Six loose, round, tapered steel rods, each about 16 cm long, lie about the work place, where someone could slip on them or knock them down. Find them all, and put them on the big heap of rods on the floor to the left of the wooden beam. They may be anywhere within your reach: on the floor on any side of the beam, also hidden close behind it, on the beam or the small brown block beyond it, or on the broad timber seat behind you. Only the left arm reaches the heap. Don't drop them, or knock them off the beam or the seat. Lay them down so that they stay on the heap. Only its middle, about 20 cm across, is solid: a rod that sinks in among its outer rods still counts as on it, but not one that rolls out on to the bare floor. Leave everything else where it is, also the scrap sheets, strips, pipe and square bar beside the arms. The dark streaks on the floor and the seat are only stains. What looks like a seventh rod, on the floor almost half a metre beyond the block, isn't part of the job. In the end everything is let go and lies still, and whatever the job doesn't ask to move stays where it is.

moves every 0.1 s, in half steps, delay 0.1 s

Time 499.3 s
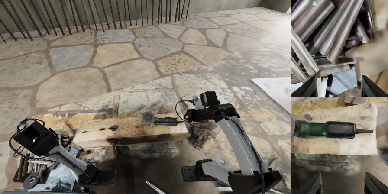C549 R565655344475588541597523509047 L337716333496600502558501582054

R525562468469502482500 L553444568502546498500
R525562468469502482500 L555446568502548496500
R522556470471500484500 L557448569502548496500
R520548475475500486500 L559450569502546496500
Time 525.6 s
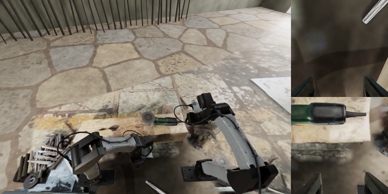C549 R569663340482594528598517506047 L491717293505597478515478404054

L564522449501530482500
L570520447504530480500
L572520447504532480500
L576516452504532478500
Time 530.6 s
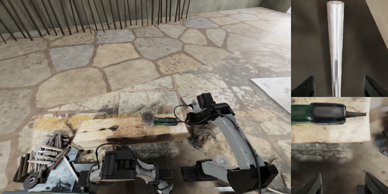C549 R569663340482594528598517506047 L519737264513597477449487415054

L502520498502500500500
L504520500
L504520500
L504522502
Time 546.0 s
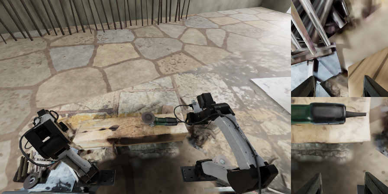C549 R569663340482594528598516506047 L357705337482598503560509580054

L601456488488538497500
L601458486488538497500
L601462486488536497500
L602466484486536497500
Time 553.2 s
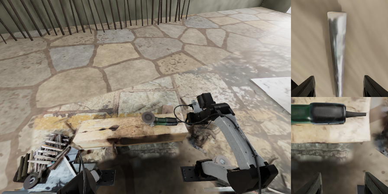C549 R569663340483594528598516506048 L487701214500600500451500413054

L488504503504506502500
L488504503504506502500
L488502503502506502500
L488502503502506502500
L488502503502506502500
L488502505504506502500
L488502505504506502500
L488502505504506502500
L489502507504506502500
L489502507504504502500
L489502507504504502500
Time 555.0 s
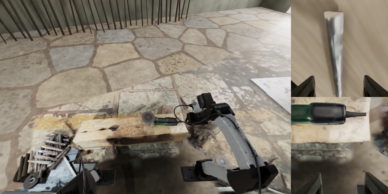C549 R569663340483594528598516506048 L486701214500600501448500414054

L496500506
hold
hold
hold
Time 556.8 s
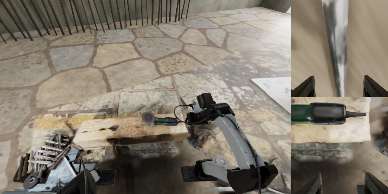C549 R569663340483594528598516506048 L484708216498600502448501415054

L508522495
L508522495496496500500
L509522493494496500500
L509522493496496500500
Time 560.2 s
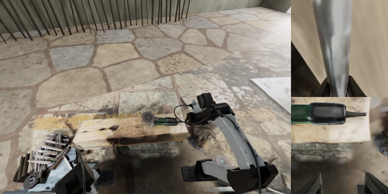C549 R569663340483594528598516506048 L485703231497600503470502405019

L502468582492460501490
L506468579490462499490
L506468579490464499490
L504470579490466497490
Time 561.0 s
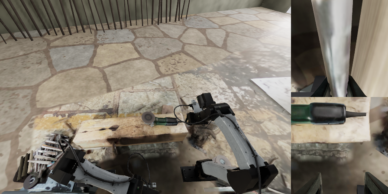C549 R569663340483594528598516506048 L486698261494600500509500400019

L494476580492470497490
L492476580492470497490
L488476577492470497490
L486476577492470497490
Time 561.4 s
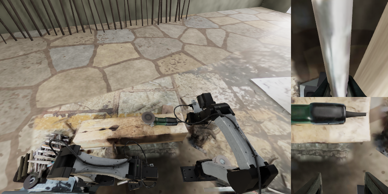C549 R569663340483594528598516506048 L484697276493600497528499404019

L482476577494470496490
L480476577494470496490
L482476575494470494490
L476476574494468496490
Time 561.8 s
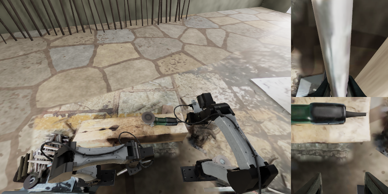C549 R569663340483594528598516506048 L480696289492600495545499411019

L474474574496468494490
L477472570496470494490
L475470570499468492490
L470470572499468492490
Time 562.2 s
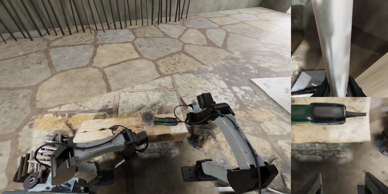C549 R569663340483594528598516506048 L474695301492599492561499421019

L469474568501468492490
L461474565500468494490
L455476563500468494490
L455476561500468496490
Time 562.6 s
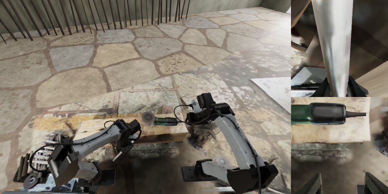C549 R569663340483594528598516506048 L466694312494599490576498434018

L447478558500468496490
L444478554500468496490
L440480552502468496490
L436480549502468498490
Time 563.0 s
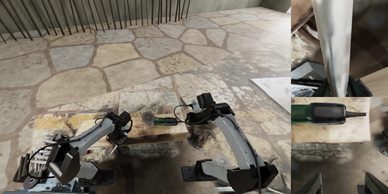C549 R569663340483594528598516506048 L455693320496599488587498451018

L432480547502470498490
L428480547502470500490
L422482544502470500490
L421482540504470500490
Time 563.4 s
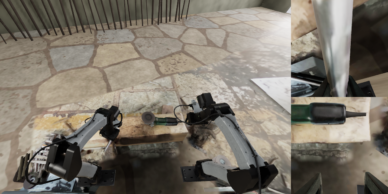C549 R569663340483594528598516506048 L443692326497599487595498468018

L419484538504470500490
L417482534504470500490
L417482534504470500490
L417484532504472502490
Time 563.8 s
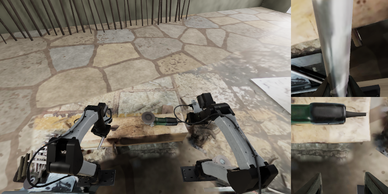C549 R569663340483594528598516506048 L430692330499599486599499486018

L415484530504472502490
L412484527504472502490
L410484525504472502490
L408484523504472502490
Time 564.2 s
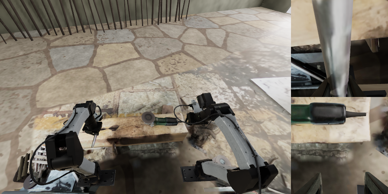C549 R569663340483594528598516506048 L416692333500599486600500502018

L410484519504472502490
L410486517506472502490
L409486515506472504490
L407488515506470504490
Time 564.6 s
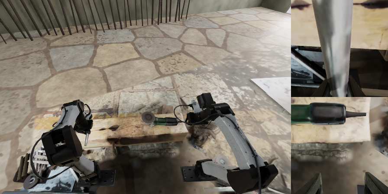C549 R569663340483594528598516506048 L402692335502599486598501518018

L404488517506470504490
L402490517506470504490
L403492515506470504490
L405492513506470504490
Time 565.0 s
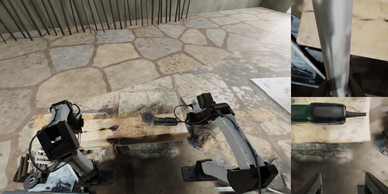C549 R569663340483594528598516506048 L387693336503599486594502534018

L405496511506468504490
L403498509506466504490
L403500507506466506490
L403504505506464506490
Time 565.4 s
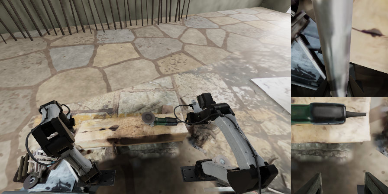C549 R569663340483594528598516506048 L373696337504599487588503548018

L405508505506462506490
L403510507506460506490
L405516507506458506490
L405522507506458506490
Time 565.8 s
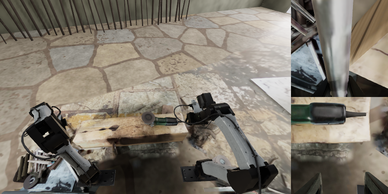C549 R569663340483594528598516506048 L359700337505599488578504562018

L409524505508458507490
L411530505508456507490
L411536507509456509490
L415536511509456509490
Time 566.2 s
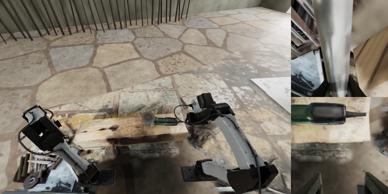C549 R569663340483594528598516506048 L347707336507599488565505576018

L419542514511456509490
L421546514511454509490
L423546512511454509490
L425552512511454509490
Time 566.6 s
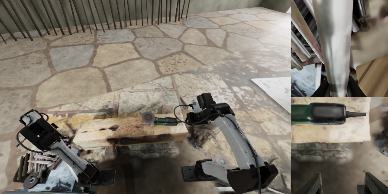C549 R569663340483594528598516506048 L338717336507599489550506586018

L429558513513452509490
L435554513513454509490
L443554514513454509490
L449546516513458509490
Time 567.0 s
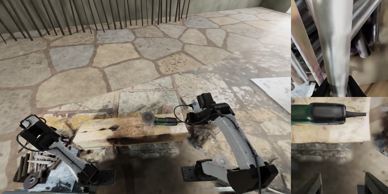C549 R569663340483594528598516506048 L331729335508599491533506594018

L455536517513462509490
L461528517511470509490
L467520517511478509490
L471520514510482507490
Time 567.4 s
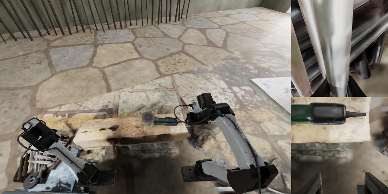C549 R569663340483594528598516506048 L329735337507600494521504598018

L477522508508486505490
L477524508508488505490
L477530508508490505490
L481536507506490504490
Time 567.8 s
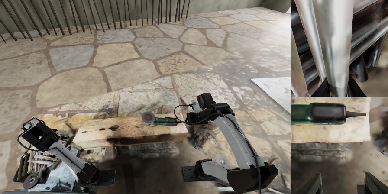C549 R569663340483594528598516506048 L329735337507600495519504598018

L481542509506490504490
L481544509506490504490
L481544509506490504490
L481544509506490502490
L481544509506490502490
L481544509506490502490
L481544507506492504490
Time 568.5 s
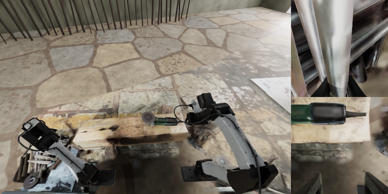C549 R569663340483594528598516506048 L328735337507600495518503598018

L481544507506492504490
L481544507506492504490
L481544507506492504490
L486524505506492504490
L490504503506492504490
L487490507506492504490
L485478509506494502490
L485476517506494504490
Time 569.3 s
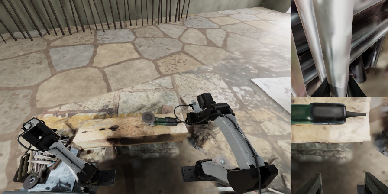C549 R569663340483594528598516506048 L328735337507600495517503598018

L482472523506494504490
L482484521506494504490
L485498515506494502490
L493512512504494500490
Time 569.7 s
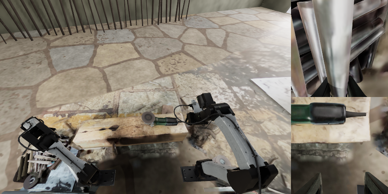C549 R569663340483594528598516506048 L327733339506600496516503599018

L493520510504494500490
L489520509506494502490
L487518511506494504490
L489518509506494502490
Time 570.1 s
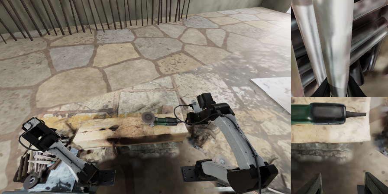C549 R569663340483594528598516506048 L327736339506600496516503599018

L492520505504494502490
L492524501504494502490
L492520499
L492518495
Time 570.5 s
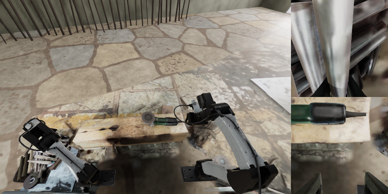C549 R569663340483594528598516506048 L327738339506600497516502599018

L490516495
L490512495
L488510495
L490508497
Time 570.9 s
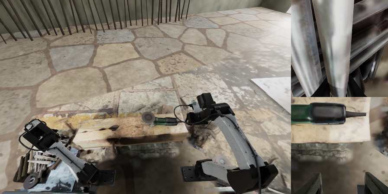C549 R569663340483594528598516506048 L327740339506600497516502599018

L490508497
L490508497
L490508497
L490508497
L490508497
L492508495
L492508495
L492508495
L492508495
L494508496
L492508495
L499504492500498500514
L503498488498498500508
L503498488498498498506
L501500484
L501482486
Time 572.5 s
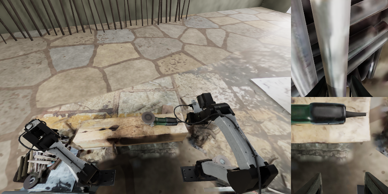C549 R569663340483594528598516506048 L327740339505600499516501599026

L501464486
L501438484
L497412486498498502500
L491388485502498506500
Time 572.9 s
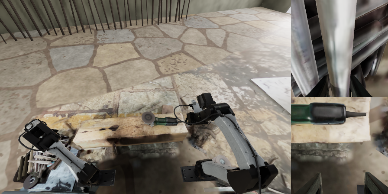C549 R569663340483594528598516506048 L329739338508600496516502599026

L485368483503498510500
L482368477505498514500
L486380469503498516500
L493404463503500514500
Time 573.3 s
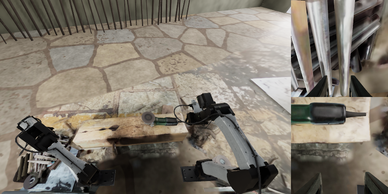C549 R569663340483594528598516506048 L327723336502600499514501599026

L497420464501500514500
L492436469503502514500
L486444477503502514500
L483454489505502514500
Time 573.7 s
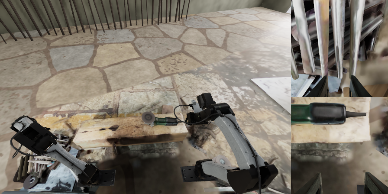C549 R569663340483594528598516506048 L328716331500600498514502599026

L482460495505502512500
L486466499503500510500
L484468499503500508500
L484468499503500508500
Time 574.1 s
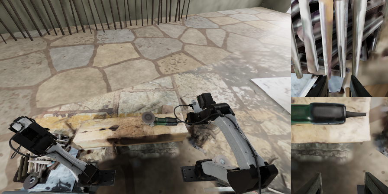C549 R569663340483594528598516506048 L328715330498600498515502599026

L486468501503500508500
L486466501503500508500
L486466501503500508500
L486468501503500508500
L486468499503500508500
L486468501503500508500
L486468501503500508500
L486468501503500508500
L486466501503500508500
L486468501503500508500
L486468501503500508500
L486468501503500508500
L486468501505500508500
L486468501505500508500
L488472501504500506500
L490480501
L492486501
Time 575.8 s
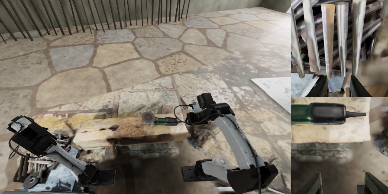C549 R569663340483594528598516506048 L327713330496600499515502599026

L492486501
L494488502
L494488502
L494488502
L494488502
L494488502
L494488502
L496490500
L498494498
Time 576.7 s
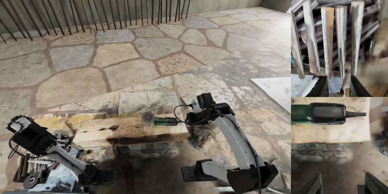C549 R569663340483594528598516506048 L326711331494600500515501599026

L500496498
L500496498
L500496498
L500496498
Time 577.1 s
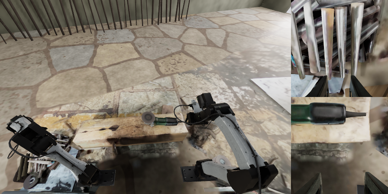C549 R569663340483594528598516506048 L326711330494600500515501599026

done
